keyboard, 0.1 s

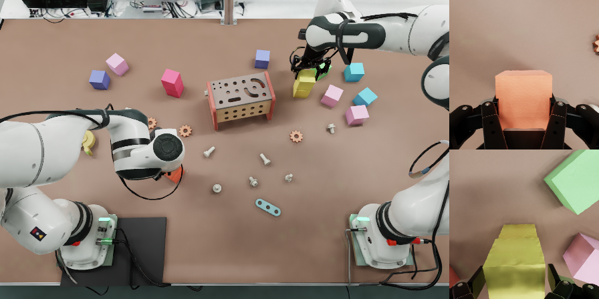R 336 945 665, -2 97 -25, 100 0 -9, 80. L -210 936 282, -21 97 16, 62 0 79, 56. Camera 1040, 0 94 35, 100 0 0

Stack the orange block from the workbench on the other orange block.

R> x1 L> f1 x41
